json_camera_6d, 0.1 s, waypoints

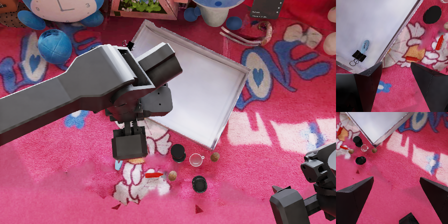R 233 123 546, -24 -6 97, 92 -35 20, 86. L -79 11 638, -1 24 97, 13 96 -24, 53. Camera 698, 0 -24 -97
{"right": {"position": [0.233, 0.123, 0.546], "rotation": [-0.322, -0.936, -0.140, 0.917, -0.345, 0.202], "gripper": 0.086}, "left": {"position": [-0.079, 0.011, 0.638], "rotation": [0.992, -0.122, 0.038, 0.128, 0.962, -0.241], "gripper": 0.053}}

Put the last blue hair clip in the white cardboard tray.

{"right": {"position": [0.233, 0.124, 0.547], "rotation": [-0.329, -0.935, -0.132, 0.916, -0.350, 0.197], "gripper": 0.086}, "left": {"position": [-0.085, 0.041, 0.635], "rotation": [0.879, -0.462, 0.116, 0.477, 0.851, -0.221], "gripper": 0.053}}
